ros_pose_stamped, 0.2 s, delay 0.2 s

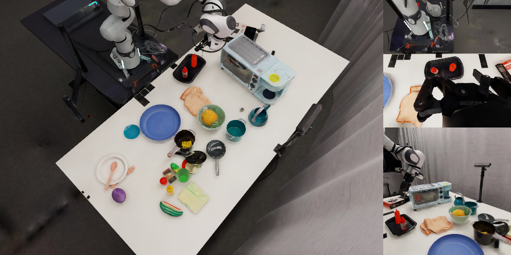R 403 279 218, -57 -1 -82, -1 100 -1, 87. Camera 1142 -617 1380, -30 34 -89, 74 67 0
pose: {position: {x: 0.4028, y: 0.2792, z: 0.2181}, orientation: {x: 0.003, y: -0.954, z: 0.004, w: 0.301}}
gripper: {position: 0.0874}

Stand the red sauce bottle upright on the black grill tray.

pose: {position: {x: 0.4033, y: 0.2767, z: 0.2225}, orientation: {x: 0.000, y: -0.954, z: 0.002, w: 0.300}}
gripper: {position: 0.0876}
